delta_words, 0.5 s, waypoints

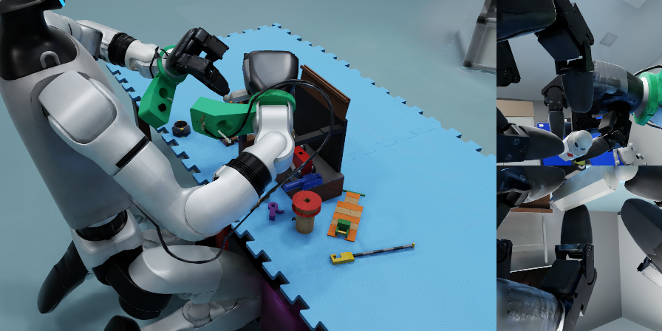R 8 425 747, -2 71 70, -26 -68 68, 16, tips 7 75 124, 4 100 118, -42 46 51. L -41 417 748, 84 40 -36, -1 69 73, 25, tips -5 -72 128, -6 -104 123, -46 -48 60. Camera 655, 0 62 79, 100 0 0

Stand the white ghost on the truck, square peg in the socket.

R right 18 up 1 near 8 tipaway 1 cw 3 tipleft 3 close 16t500499500i500500500m500500500 L right 9 up 2 away 1 tipaway 1 ccw 1 open 7t500500500i500501500
